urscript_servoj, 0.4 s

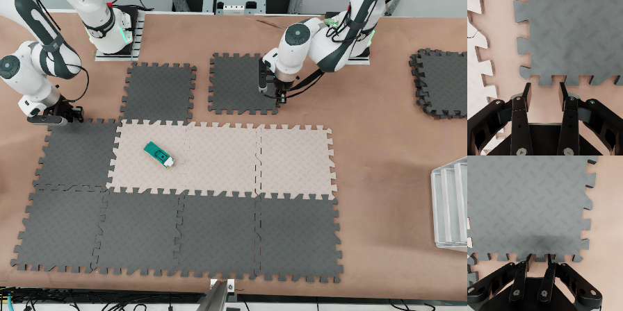R joints -23 12 8 -156 -3 168 -11, 377 -615 19, -1 1 -100, -2 -100 -1, 40. L joints -28 9 -18 -150 5 160 39, 292 203 58, -1 -1 -100, -100 -1 1, 42. Camera 872 45 1041, -32 -2 -95, -2 100 -1
servoj([-0.3936, 0.2035, 0.1374, -2.7303, -0.0543, 2.9326, -0.1895]) # right
rq_move(140) # right
servoj([-0.4840, 0.1633, -0.3142, -2.6226, 0.0903, 2.7857, 0.6840]) # left
rq_move(133) # left

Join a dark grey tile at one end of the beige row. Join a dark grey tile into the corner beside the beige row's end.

servoj([-0.4096, 0.0251, 0.1700, -2.7335, 0.0373, 2.7421, -0.2572]) # right
rq_move(133) # right
rq_move(134) # left
